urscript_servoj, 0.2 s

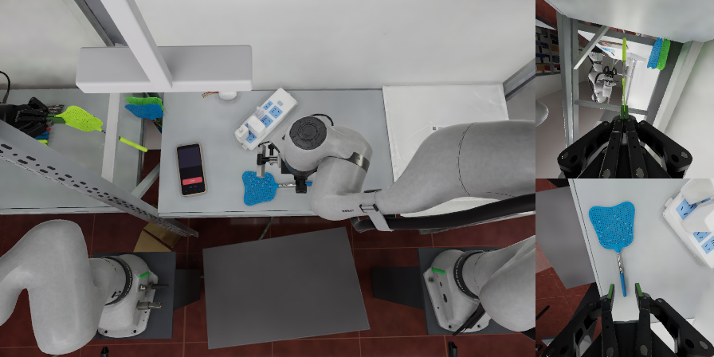R joints 35 13 24 -130 -12 141 -18, 279 -26 382, 3 -4 -100, 100 -3 3, 45. L joints -75 -71 113 -111 -7 91 -72, 419 616 464, 0 -100 -7, 98 1 -20, 3. Camera 19 66 1364, 25 0 -97, -2 -100 0
servoj([0.6087, 0.2346, 0.4180, -2.2703, -0.2146, 2.4547, -0.3214]) # right
rq_move(128) # right
servoj([-1.3101, -1.2333, 1.9761, -1.9380, -0.1291, 1.5881, -1.2565]) # left
rq_move(247) # left

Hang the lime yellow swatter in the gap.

servoj([0.5531, 0.2186, 0.4249, -2.3961, -0.1711, 2.5881, -0.4719]) # right
rq_move(126) # right
servoj([-1.3014, -1.2597, 1.9122, -1.9790, -0.0492, 1.6745, -1.1270]) # left
rq_move(255) # left
